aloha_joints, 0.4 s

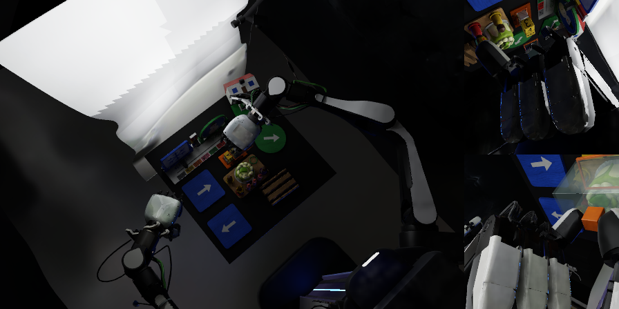R joints -2 -85 105 -114 70 15, 492 -46 154, -38 6 -92, -4 -100 -5, 13, tips 41 91 66, 43 52 70, 23 74 5, 38 72 -9, 49 71 -26. L joints 11 -47 91 102 -59 -30, 440 271 160, -48 -39 -78, 63 -78 1, 18, tips 34 -95 73, 35 -49 74, 17 -76 7, 31 -76 -4, 42 -79 -24. Camera 215 248 1392, 21 -19 -96, -68 -74 0
[0.193, -0.814, 1.591, 1.782, -1.027, -0.516, 0.19, 0.034, -0.095, 0.073, 0.035, -0.049, 0.074, 0.017, -0.076, 0.007, 0.031, -0.076, -0.004, 0.042, -0.079, -0.024, -0.035, -1.487, 1.834, -1.987, 1.216, 0.258, 0.14, 0.041, 0.091, 0.066, 0.043, 0.052, 0.070, 0.023, 0.074, 0.005, 0.038, 0.072, -0.009, 0.049, 0.071, -0.026]

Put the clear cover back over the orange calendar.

[0.193, -0.814, 1.591, 1.782, -1.027, -0.516, 0.23, 0.034, -0.095, 0.073, 0.035, -0.050, 0.074, 0.017, -0.076, 0.007, 0.031, -0.076, -0.004, 0.042, -0.079, -0.024, -0.045, -1.592, 1.944, -2.003, 1.216, 0.285, 0.00, 0.041, 0.091, 0.065, 0.043, 0.052, 0.070, 0.023, 0.074, 0.005, 0.038, 0.072, -0.009, 0.049, 0.071, -0.026]
